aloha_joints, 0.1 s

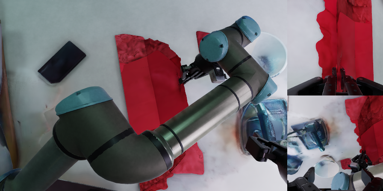R joints 44 -127 112 -96 -72 -40, 371 -299 423, 47 -2 -88, 3 100 -1, 88. L joints 46 -38 49 -70 -85 -68, 590 -111 84, -32 43 -84, -31 79 53, 9. Camera 270 -24 994, 25 5 -97, 19 -98 0
[0.808, -0.659, 0.858, -1.220, -1.479, -1.181, 0.10, 0.772, -2.220, 1.950, -1.684, -1.250, -0.700, 1.00]

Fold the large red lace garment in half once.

[0.808, -0.659, 0.858, -1.220, -1.478, -1.182, 0.00, 0.772, -2.220, 1.950, -1.684, -1.250, -0.700, 1.00]
